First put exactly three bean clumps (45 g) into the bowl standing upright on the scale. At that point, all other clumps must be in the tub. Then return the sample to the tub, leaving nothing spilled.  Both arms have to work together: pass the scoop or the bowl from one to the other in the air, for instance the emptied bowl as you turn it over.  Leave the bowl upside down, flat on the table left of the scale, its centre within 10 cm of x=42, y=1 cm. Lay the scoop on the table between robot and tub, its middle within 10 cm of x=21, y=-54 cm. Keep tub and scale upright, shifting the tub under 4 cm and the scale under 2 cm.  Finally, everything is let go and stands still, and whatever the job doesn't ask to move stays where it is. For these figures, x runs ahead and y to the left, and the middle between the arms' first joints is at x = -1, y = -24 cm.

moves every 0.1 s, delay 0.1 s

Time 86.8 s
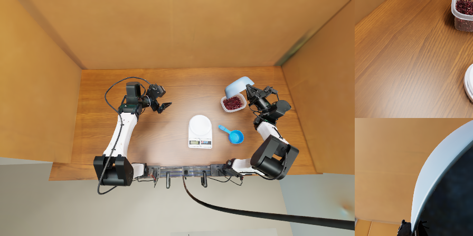C571 R595658350449497586502600504004 L489665338575546546551502414095

R469508501493497504498
R472504501496497502498
R470498501500498500498
R469502503499500500498
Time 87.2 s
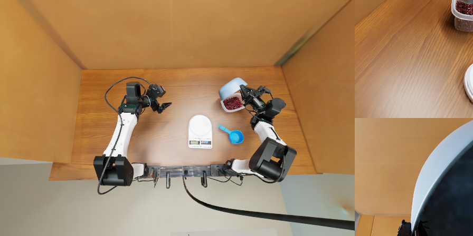C571 R586657350444499583499600500004 L489665338575546546551502414095

R460504504498499500498
R473505502
R475507503499501500498
R471512504498501500498
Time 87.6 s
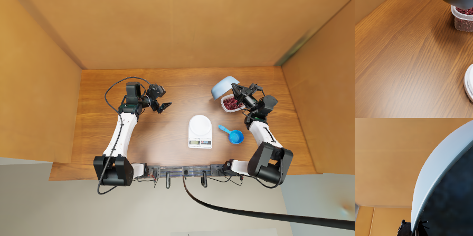C571 R575655351441500581499600500004 L489665338575546546551502414095

R461514504497499500498
R472512502
R473511503499501499498
R470511503499501499498
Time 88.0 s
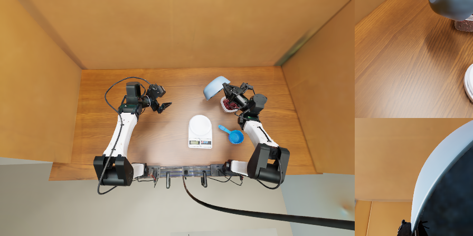C571 R563657352438501578499600498004 L489665338575546546551502414095

R461513503499499499498
R472513503
R473514504498501499498
R470515506498500499498
